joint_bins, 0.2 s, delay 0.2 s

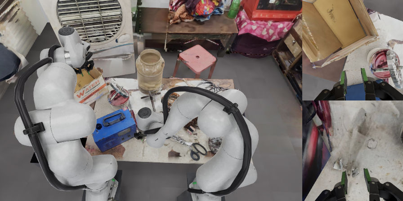R joints 11 19 37 -143 -29 156 60, 280 65 31, 0 0 -100, 26 -97 0, 38. L joints 12 -3 2 -118 2 124 -11, 563 441 335, 16 7 -98, 42 -91 0, 34. Camera -173 37 1170, 55 0 -83, 3 -100 2

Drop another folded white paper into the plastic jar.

131 130 125 129 125 130 130 112 128 128 128 128 128 128 128 99
